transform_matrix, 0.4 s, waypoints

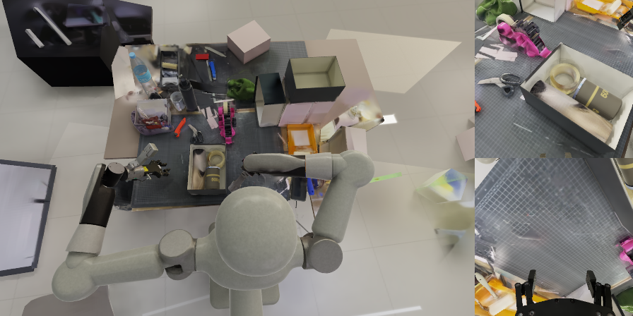R 385 -41 177, 29 -5 -96, 64 75 15, 69. L 378 374 216, 38 -52 -77, -81 -59 1, 25. Camera 31 46 1199, 37 -2 -93, -2 -100 1
right matrix: -0.715 0.638 0.286 0.385 0.655 0.754 -0.045 -0.041 -0.244 0.154 -0.957 0.177; gripper: 0.069
left matrix: 0.454 -0.808 0.376 0.378 -0.616 -0.590 -0.523 0.374 0.644 0.005 -0.765 0.216; gripper: 0.025

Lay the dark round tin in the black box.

done
